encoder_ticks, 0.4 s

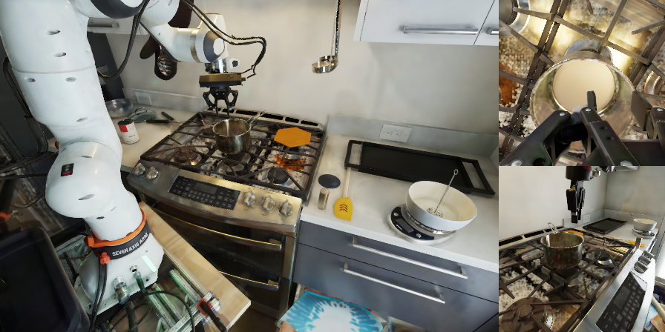R joints -27 6 48 -122 -5 128 -21, 527 197 246, 3 1 -100, -71 70 -1, 39. Camera -65 -522 661, 57 56 -60, 68 -73 -3
1744,2113,2593,664,1986,3509,1804,39

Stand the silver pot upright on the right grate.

1828,2155,2610,621,1806,3593,1817,39
